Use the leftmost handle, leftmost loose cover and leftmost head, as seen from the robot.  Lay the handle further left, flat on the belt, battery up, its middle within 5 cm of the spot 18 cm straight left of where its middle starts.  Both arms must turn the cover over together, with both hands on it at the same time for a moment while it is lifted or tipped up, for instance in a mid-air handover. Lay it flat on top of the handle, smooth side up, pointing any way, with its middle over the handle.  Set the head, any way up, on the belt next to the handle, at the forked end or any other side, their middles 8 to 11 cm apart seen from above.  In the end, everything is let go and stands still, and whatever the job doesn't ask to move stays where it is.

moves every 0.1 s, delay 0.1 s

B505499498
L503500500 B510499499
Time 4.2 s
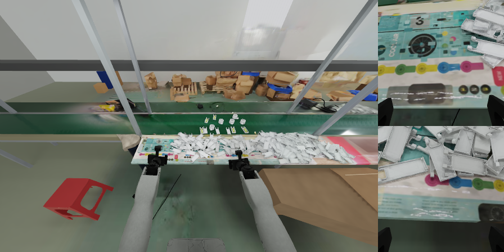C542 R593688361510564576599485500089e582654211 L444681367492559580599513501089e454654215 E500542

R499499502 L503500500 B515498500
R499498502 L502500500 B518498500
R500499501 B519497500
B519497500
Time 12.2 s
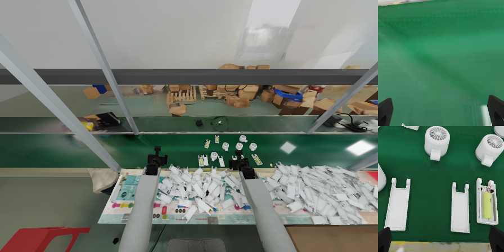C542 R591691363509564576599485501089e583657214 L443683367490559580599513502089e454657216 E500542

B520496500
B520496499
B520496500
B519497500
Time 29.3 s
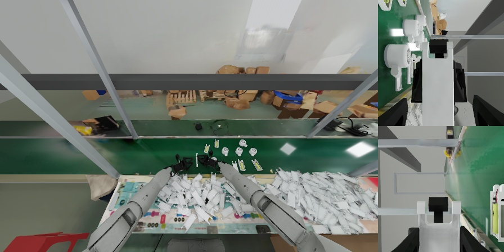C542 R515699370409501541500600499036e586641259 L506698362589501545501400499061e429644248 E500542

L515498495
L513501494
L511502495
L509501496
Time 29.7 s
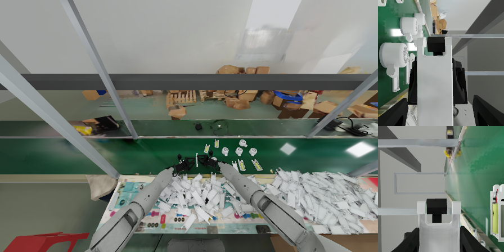C542 R515699370409501541500600499036e586641259 L510698361590500544500400499061e431644248 E500542

L509501497
L509500497
L508501497e499498502
L506500497e498497503
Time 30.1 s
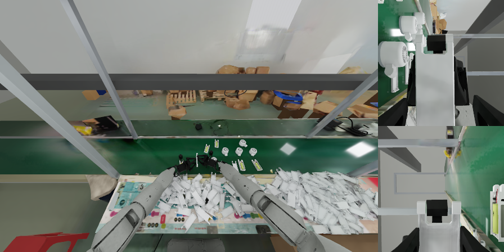C542 R515699370409501541500600499036e586641259 L513698361589500545500400499061e432644248 E500542

L504500498
L499497503501500501460
L499497503501500501460
L499497502500500500460
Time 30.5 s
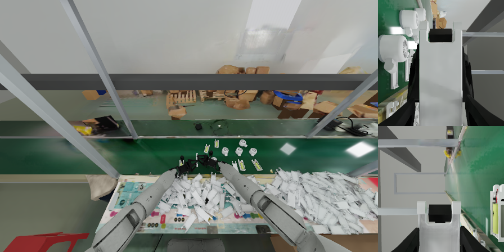C542 R515699370409501541500600499036e586641259 L515699359590500544500400500037e432644248 E500542

L499498501500500500464
L499498501500500500464
L499498501500500500464
L499498501
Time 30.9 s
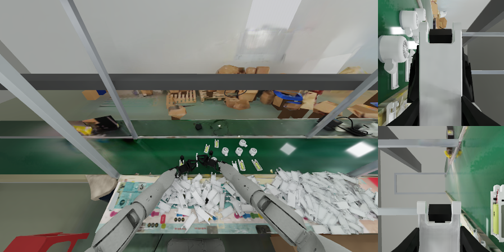C542 R515699370409501541500600499036e586641259 L515699359590500543500400500037e432644248 E500542

L499498501
L500498501
L499498501
L500498501
L500498501
hold
L500498500
hold
R500499500500500500519
R500499500500500500519
R500499500500500500518
hold
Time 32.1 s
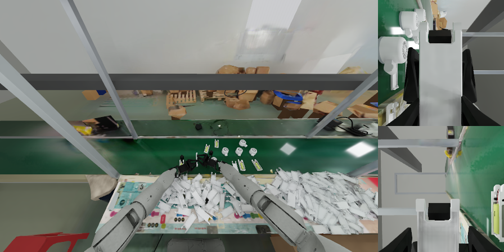C542 R515699370409501541500600499054e586641259 L514698360590500544500400500037e431644248 E500542

L502500498
R500498501 L502500498
L501500499
R512499500500500498531 L492500499500500504490
R524500500500500496531 L483501500500500508490
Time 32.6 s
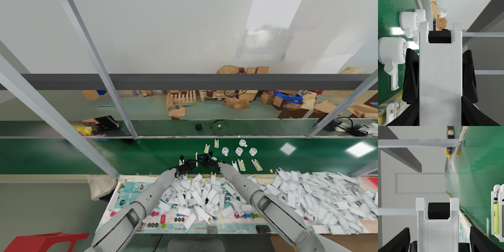C542 R514699370409501541501600499067e588641258 L514699359590502544502400500037e429644248 E500542

R530500499502500489519 L477502500500500514490
R537503500503500482500 L474505502500499518490
R533505498503500480500 L477505500500499519490
R525505497502499480500 L482505499500500519490
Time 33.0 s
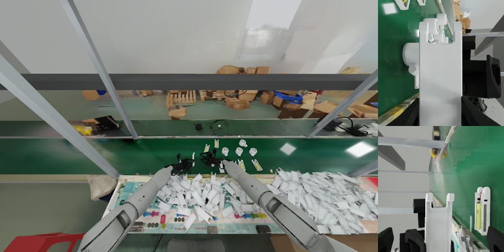C542 R526699371411519540522598502085e597639256 L505701361586524545526404501037e422642246 E500542

R519502497503499481500 L486504499500500519490
R517500498503498481500 L488503500500500519490
R517500498503498481500e525489497 L488503500501500519490
R518501499503499481500e524488498 L487503501501501520490
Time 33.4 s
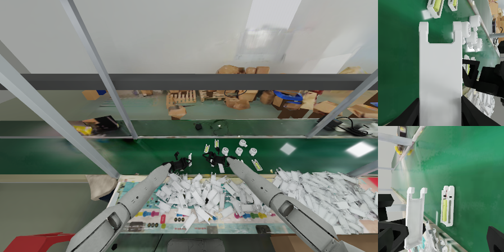C542 R531701370418542539547588506085e607637253 L500703361576547545552415501037e415639245 E500542

R522501500503499480500 L486504500500501520490
R522499502503499480500 L487502502500500519490e498498500
R520497502504499481500 L488499504501500519490e501499500
R517496502504499482500 L490501502500500518490
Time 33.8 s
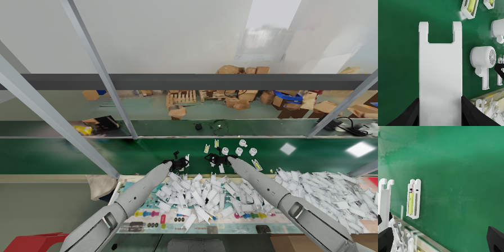C542 R539704369433562540570570508085e613634252 L492705363558567546575434502037e413638246 E500542

R516499500503499481500 L492503499499501518490
R517500499503498480500 L492505498499501519490
R517498501503498481500 L491502502501501519490
R518498502503498481500 L492499504501501519490
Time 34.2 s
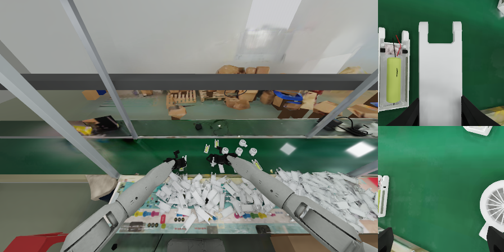C542 R545705368449576541585551512085e617632252 L488709362539580545589455503037e413638247 E500542

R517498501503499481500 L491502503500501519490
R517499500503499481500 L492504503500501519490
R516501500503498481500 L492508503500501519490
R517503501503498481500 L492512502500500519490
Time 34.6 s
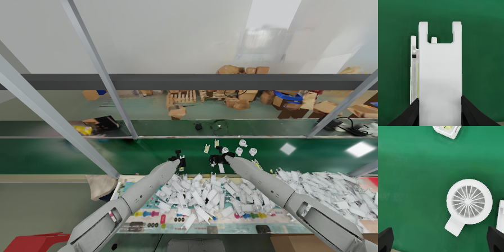C542 R552707368474586544597521515085e618631254 L482712363512588545599485503037e417637251 E500542

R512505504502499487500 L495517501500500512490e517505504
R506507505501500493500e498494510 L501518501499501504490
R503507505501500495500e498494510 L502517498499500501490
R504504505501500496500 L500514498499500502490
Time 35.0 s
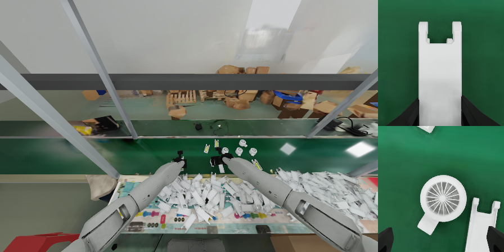C542 R556711367486588545598506517085e618630255 L481718364502589545600496503037e422639253 E500542

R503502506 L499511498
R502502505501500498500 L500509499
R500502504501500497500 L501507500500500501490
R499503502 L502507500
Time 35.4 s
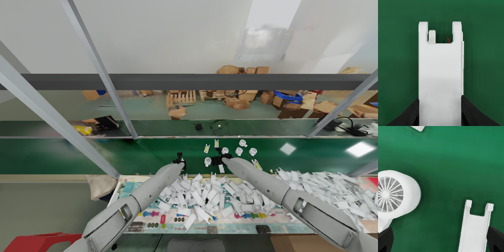C542 R558712369489588545599503516085e617629257 L480722363500590544600498503037e423639253 E500542

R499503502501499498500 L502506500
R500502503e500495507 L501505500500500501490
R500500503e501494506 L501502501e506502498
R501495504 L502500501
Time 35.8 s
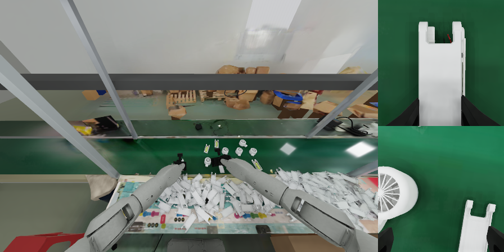C542 R557715368491589546598500518085e616629258 L479725363499590545600500503037e425640253 E500542

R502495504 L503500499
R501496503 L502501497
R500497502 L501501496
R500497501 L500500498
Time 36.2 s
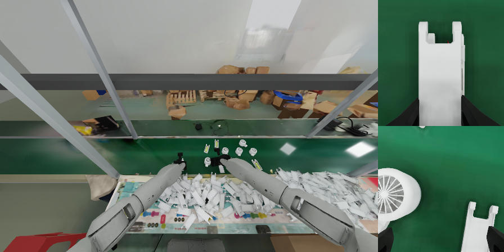C542 R557714369491588546598501518085e616629259 L480725364499589545600500503037e426640254 E500542

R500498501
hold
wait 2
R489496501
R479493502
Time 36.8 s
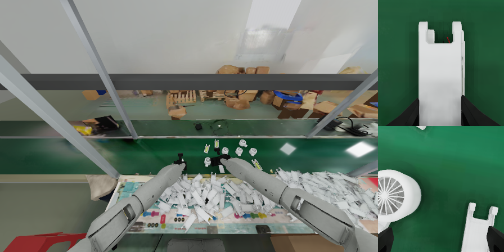C542 R557714370492588546598500517085e616629259 L480725364499590545600500503037e426640253 E500542

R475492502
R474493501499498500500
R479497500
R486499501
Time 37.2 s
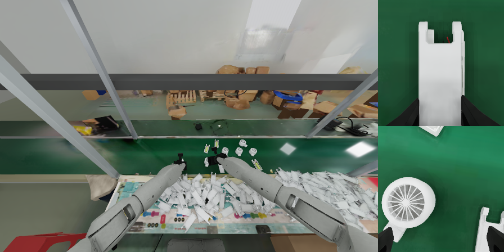C542 R550712371492588546598500518085e612630261 L480725364499590545600500503037e426640253 E500542

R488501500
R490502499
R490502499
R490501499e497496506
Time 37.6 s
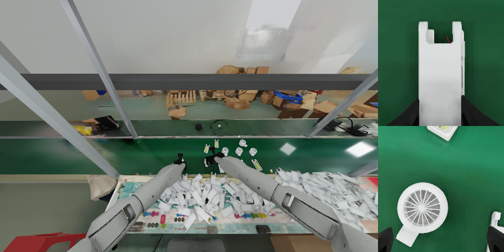C542 R546712371492589546598500518085e610630262 L480725364499590545600500503037e426640253 E500542

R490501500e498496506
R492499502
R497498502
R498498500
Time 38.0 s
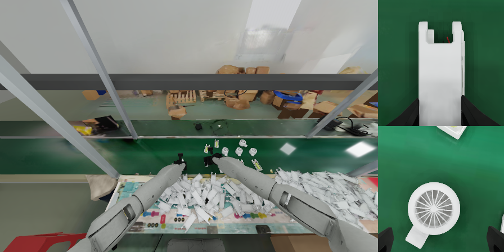C542 R544713371492589545598500519085e609630263 L480725364499590545600500503037e426640253 E500542

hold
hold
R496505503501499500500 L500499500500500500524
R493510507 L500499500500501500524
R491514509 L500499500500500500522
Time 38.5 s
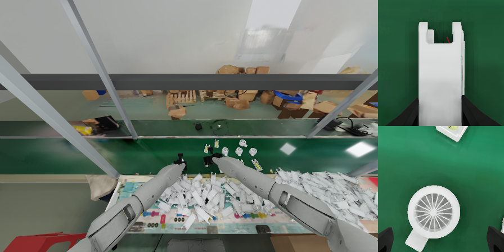C542 R544715373492588546598500518085e607630264 L480725364499590544600499503055e426640253 E500542

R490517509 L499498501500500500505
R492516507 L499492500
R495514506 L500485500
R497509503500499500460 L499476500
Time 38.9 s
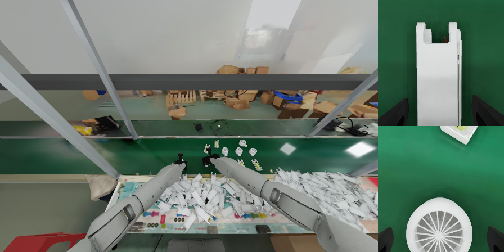C542 R541722375491588546598500518085e601631267 L482723363500590544600499502059e424640253 E500542

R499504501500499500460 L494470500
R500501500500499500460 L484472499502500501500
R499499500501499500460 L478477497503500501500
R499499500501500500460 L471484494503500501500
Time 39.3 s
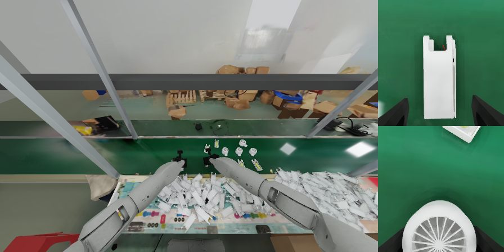C542 R541723376491588546598500519059e600631268 L479711364500588547600499501059e419638251 E500542

R500499500500500500460 L467488493503500501500
R499487499 L466488493503501501500e474493482
R498475499 L467487494504501501500e475493482
R484471498 L472489494503500500500
